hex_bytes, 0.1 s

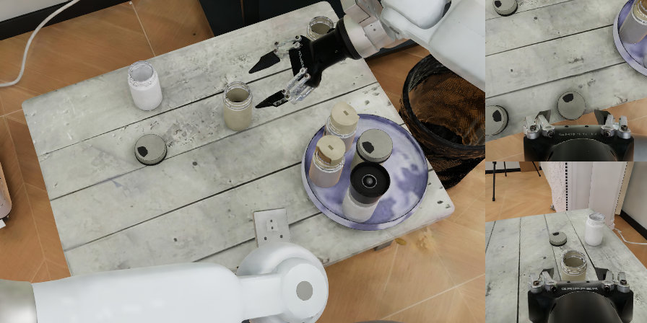R 22 854 580, -81 58 -11, -14 -1 99, 70. L 31 897 266, -5 94 34, 99 0 13, 73. Camera 1265, 0 89 46, 100 0 0

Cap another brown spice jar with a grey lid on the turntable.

7E97F48308008008004BF7FE7FE81E8057F87FC442
